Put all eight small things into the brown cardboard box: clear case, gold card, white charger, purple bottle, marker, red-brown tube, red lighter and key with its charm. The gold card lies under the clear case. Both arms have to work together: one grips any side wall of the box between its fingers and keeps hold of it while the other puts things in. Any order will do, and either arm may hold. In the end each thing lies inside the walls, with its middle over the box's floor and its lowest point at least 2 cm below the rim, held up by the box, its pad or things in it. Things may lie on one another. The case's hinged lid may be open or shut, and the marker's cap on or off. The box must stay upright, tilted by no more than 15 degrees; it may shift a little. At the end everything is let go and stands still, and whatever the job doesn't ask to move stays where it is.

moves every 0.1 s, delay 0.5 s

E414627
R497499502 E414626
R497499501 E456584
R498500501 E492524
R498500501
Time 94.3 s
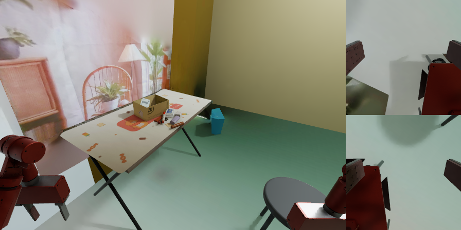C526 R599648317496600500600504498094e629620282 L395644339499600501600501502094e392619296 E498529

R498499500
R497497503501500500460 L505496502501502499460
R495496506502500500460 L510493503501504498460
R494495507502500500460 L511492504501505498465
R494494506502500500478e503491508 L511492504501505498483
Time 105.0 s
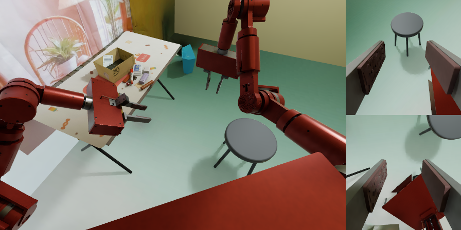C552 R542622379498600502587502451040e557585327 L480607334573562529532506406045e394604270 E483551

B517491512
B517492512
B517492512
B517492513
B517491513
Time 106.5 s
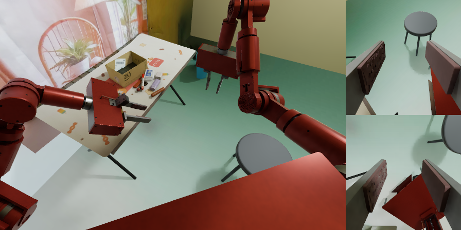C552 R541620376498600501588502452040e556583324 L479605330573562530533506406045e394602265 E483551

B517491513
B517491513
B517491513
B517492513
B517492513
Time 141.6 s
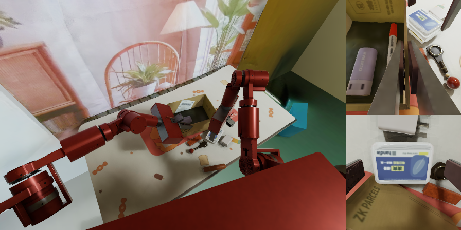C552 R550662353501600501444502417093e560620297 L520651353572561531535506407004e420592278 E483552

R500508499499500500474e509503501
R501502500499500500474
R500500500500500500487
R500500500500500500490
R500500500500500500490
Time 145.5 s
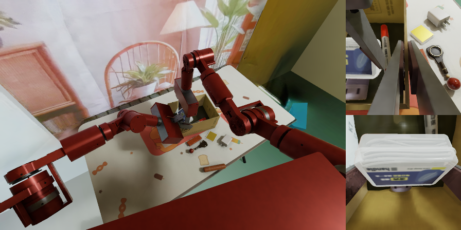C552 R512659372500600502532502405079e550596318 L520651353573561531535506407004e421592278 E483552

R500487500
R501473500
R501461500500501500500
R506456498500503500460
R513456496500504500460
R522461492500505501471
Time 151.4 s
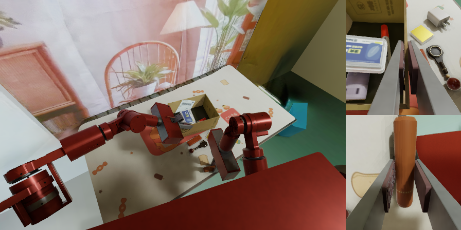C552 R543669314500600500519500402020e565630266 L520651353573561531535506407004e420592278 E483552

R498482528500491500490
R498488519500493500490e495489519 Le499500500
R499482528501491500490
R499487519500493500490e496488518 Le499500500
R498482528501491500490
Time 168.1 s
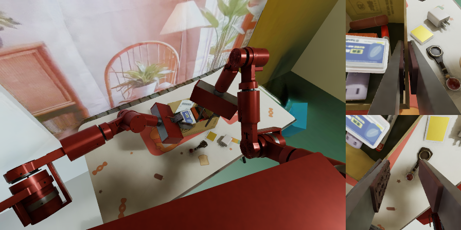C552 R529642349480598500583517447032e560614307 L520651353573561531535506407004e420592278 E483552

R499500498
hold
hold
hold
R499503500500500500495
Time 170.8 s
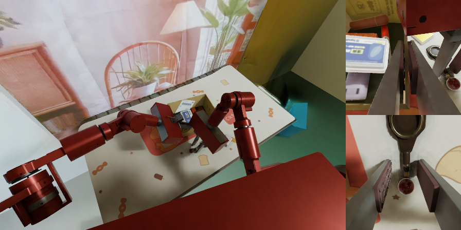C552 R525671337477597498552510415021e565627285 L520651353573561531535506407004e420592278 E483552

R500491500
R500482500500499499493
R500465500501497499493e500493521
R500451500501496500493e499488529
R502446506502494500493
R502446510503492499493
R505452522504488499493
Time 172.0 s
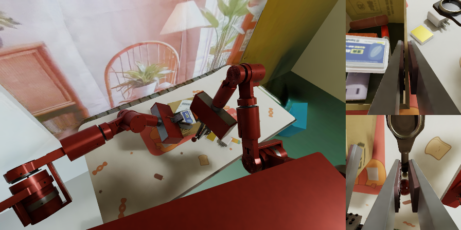C552 R526644339479598497563511423007e563619301 L520651353573561531535506407004e420592278 E483552

R500499503501497500493
R500499506502494500493
R501499511503491499493
R502499514503489498493
R501499513502490499493
R501499513502490499493
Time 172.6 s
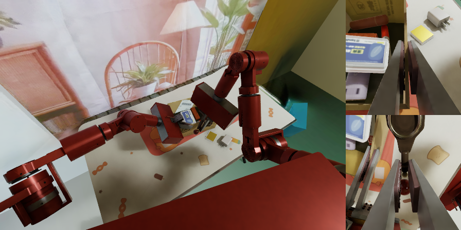C552 R527640343480598498566512426007e563615307 L520651353573561531535506407004e420592278 E483552

R501498514503489498493
R501498514503489498493
R502499514502489499493
R502499514502488499493
R501498514503489498493
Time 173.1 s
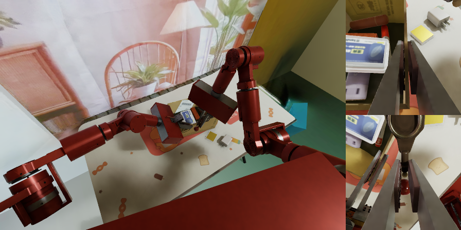C552 R527640348482598498578514440007e565613311 L520651353573561531535506407004e420592278 E483552

R501498514503489498493
R501498514502489499493
R501498514502489499493
R501499514502489498493
R501499515502489498493
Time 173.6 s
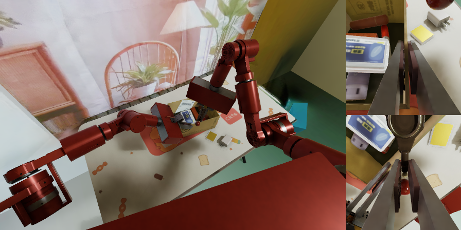C552 R527639355485599499590514458007e567609317 L520651353573561531535506407004e420592278 E483552

R502498515502489498493
R502498514502489498493
R501499514502488498493
R501499514502489499493
R501500514502489499493
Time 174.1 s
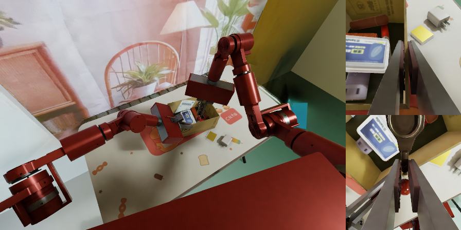C552 R528639362487599500597512479007e569605322 L520651353573561531535506407004e420592278 E483552

R501502514501488498493
R501502513501489498493e495492503
R501505511501490498493e494495501
R501509509501491498493
R501510508500491498493
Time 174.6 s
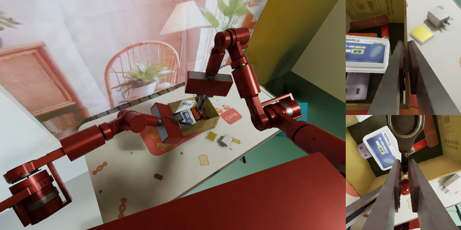C552 R528639369490600501600510500007e570600326 L520651353573561531535506407004e420592278 E483552

R500511506500493499493
R500512503500496500493
R500513502500497500493
R500513501499497499493
R500512500499497499493e494503495
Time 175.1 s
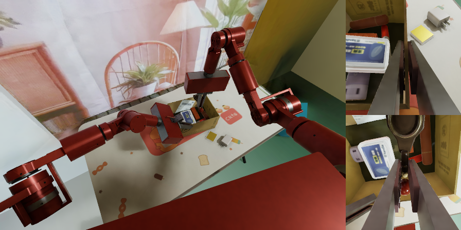C552 R529642375494600501598506520007e569597328 L520651353573561531535506407004e420592278 E483552

R500510500e494505494
R499509499500499500493
R500508500500498500493
R500508500
R500507500499499500493
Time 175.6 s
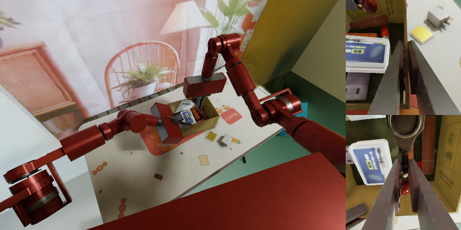C552 R529648377495600501596505527007e569598328 L520651353573561531535506407004e420592278 E483552

R500506499
R500505500500499500493
R500505500
R500505500500499500493e494501496
R500504500e494501496
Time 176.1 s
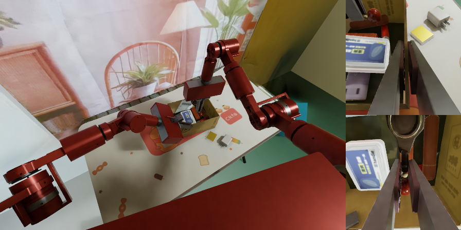C552 R529653377495600500595505530007e568600326 L520651353573561531535506407004e420592278 E483552

R499503499
R500503500
R500503500
R500503500
R500502500500499499493
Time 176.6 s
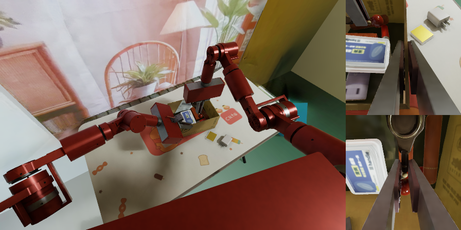C552 R530655377495600500595505531007e567600325 L520651353573561531535506407004e420592278 E483552

R500502500
R500502500
R500502500
R500502500
R500502500
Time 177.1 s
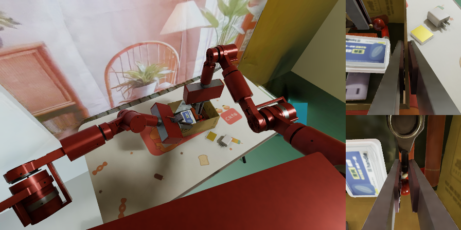C552 R529657377495600499595505531007e567601324 L520651353573561531535506407004e420592278 E483552

R500502500
R500502500e494500497
R500503500e494500496
R499502499
hold
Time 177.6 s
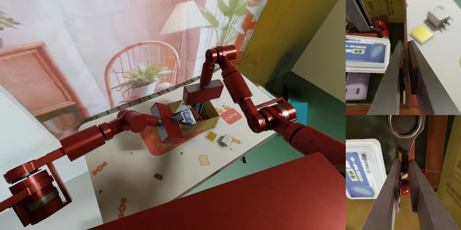C552 R529658377496600499595504532007e567601324 L520651353573561531535506407004e420592278 E483552

hold
hold
hold
R500501500499499500514
R500502500498499500511
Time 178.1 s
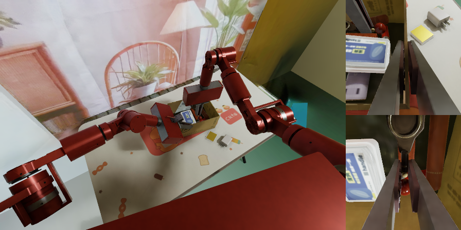C552 R529659377496600499595504532007e565602323 L520651353573561531535506407004e420592278 E483552

R501492500499501500500
R500480501
R500463501501503501500
R500449501501505501500
R500443501502507501540
R501443500502510501540
R502454498502514502537
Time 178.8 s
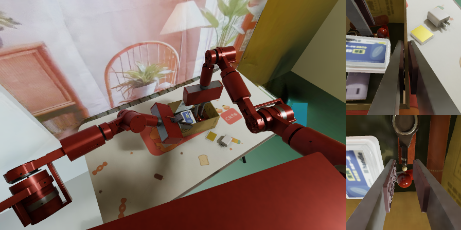C552 R530658376496600497595505532019e565600324 L520651353573561531535506407004e420592278 E483552

R502463497503517503517e490492499
R503473495503518503500e490498496
R503478495503518504500
R502489497501510502500
R500497499
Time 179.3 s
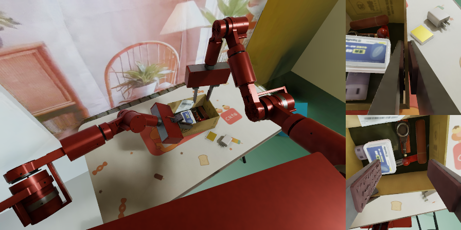C552 R530632377494600501598506518060e563592328 L520651353573561531535506407004e420592278 E483552

hold
hold
hold
Re500500500
R499501500500504501500e498502498
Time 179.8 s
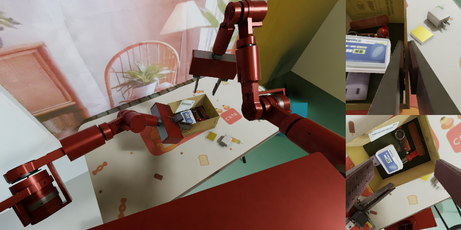C552 R531620375490599508599510493070e560591328 L520651353573561531535506407004e420592278 E483552

R497502499501510502500e496505495
R496504498501514503500e493507492
R496505498500518504500e491508489
R497506496500523504500e490509487
R498507495500526505500e489511485
R499509494499529506500e488512483
R501511493498532506500e487511482
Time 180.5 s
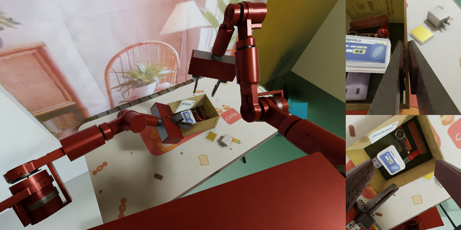C552 R530621375490599509598512483070e559592326 L520651353573561531535506407004e420592278 E483552

R504512491497533506500e487511480
R507514489496535506500e487511479
R509516487495537506500e487511478
R511517485494537506500e488510478
R514518483493536505500e488509478
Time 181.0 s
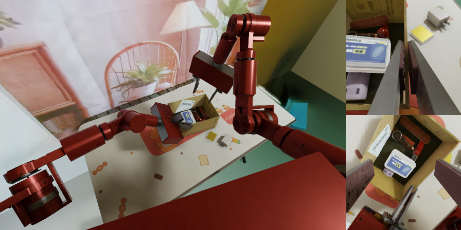C552 R530625373487598514577519439070e553598319 L520651353573561531535506407004e420592278 E483552

R516519481493535504500e489507478
R516519480493534503500e490507479
R516518479493531502500e491506481
R516517479493528502500e492504483
R514515481494524501500e494503485
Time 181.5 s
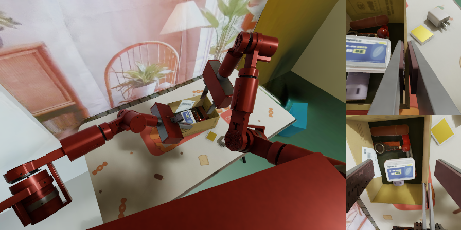C552 R535633367487598515519518403070e547603308 L520651353573561531535506407004e420592278 E483552

R511512484495519500500e495502488
R508509488496514500500e496501491
R505505492498508500500e497500495
R502502497499503500500e496498497
Re496496499
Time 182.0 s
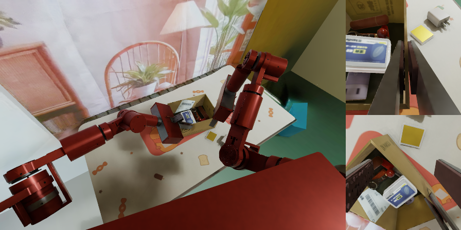C552 R544642357490599510461505408070e542607298 L520651353573561531535506407004e420592278 E483552

Re496496499
Re496496499
Re496496499
R500503500
R500506500
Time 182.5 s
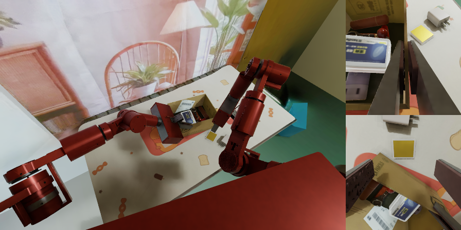C552 R548646353492599507445502417070e542608295 L520651353573561531535506407004e420592278 E483552

R500510500e513512498
R499513500e517516498
R501513499
R500512500
R500513500
R499513500e518514497
R499514499e522516498
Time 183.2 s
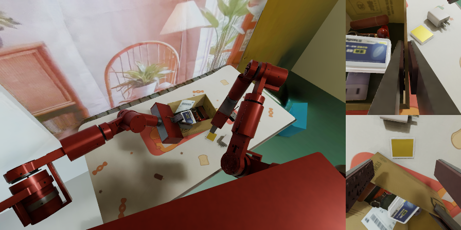C552 R547648353491599507445501417070e544611294 L520651353573561531535506407004e420592278 E483552

R502515499
R500513500
R499513500e515510497
R499514500e519512498
R502514500
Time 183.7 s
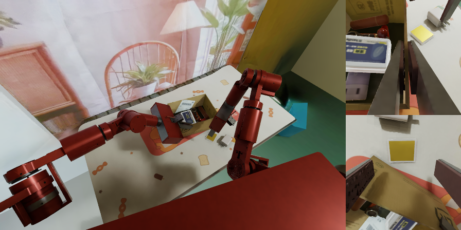C552 R547655353491599507444501417070e549616292 L520651353573561531535506407004e420592278 E483552

R501513500
R499513500
R499513500e515508497
R500514499e518509498
R502514500
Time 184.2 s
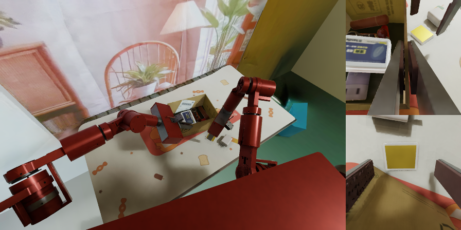C552 R546663352491599507445501417070e557621290 L520651353573561531535506407004e420592278 E483552

R500510500
R500504500500500500470
R500500500500500500470e506502500
R500500500500500500484e506502501
R501500500500500500490
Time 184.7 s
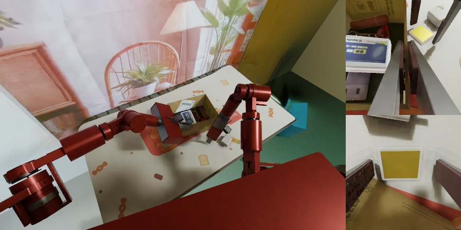C552 R546670352491599507445501417070e561624288 L520651353573561531535506407004e420592278 E483552

R500500500500500500490
R500500500500500500490
R500490499500499500490
R501481499
R501464499501496500490
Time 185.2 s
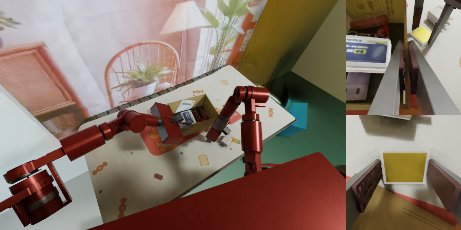C552 R546671352491599507445501417051e563625288 L520651353573561531535506407004e420592278 E483552

R502450498500495500490e504490527
R501444500500495500490e503484535
R501444502500494500490
R496448511500489499490
R493451519500485499490
R492461524501483500490
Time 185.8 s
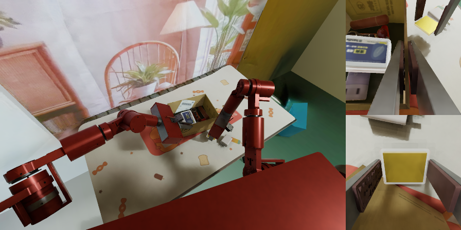C552 R546661351491599506448501414051e563622293 L520651353573561531535506407004e420592278 E483552

R491471526501482500490
R491478526500482500490
R492480526500482500490
R496489515500490500490
R499496505
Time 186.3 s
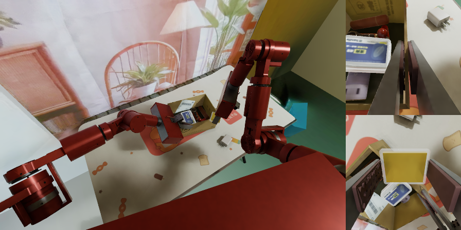C552 R544634356491599504466501406051e562610312 L520651353573561531535506407004e420592278 E483552

hold
hold
R499507504500497499490e501501499
R497525512500490499490e504505498
R495545520500483500490e507510495
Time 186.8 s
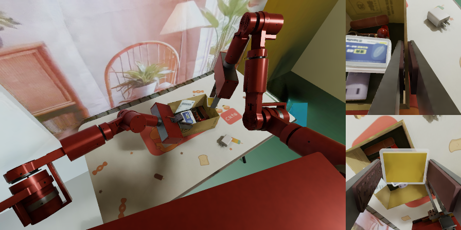C552 R540625367490599502492501400051e562599324 L520651353573561531535506407004e420592278 E483552

R494561521499479500490e508512494
R494567516499478501490e508513493
R495560509499482501490e508511493
R498540503499489501490e505507496
R500516500499496501490e502503498
R500503500
